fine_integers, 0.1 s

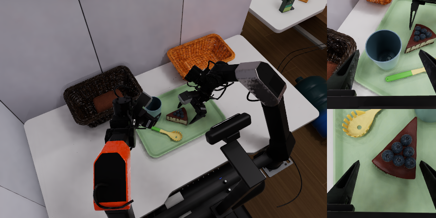R 312 -74 50, -3 65 -76, 100 0 -3, 91. L 360 76 140, 45 -75 -48, -89 -43 -16, 92. Camera -119 271 970, 46 -25 -85, -48 -88 0
31168,-7394,5025,-18130,-17865,-6343,9113,35983,7559,14015,19643,-13612,12978,9152

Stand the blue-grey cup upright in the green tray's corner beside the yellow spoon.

30348,-8354,7604,-18070,-17826,-6686,9240,36527,7917,13808,19980,-12951,12450,9240
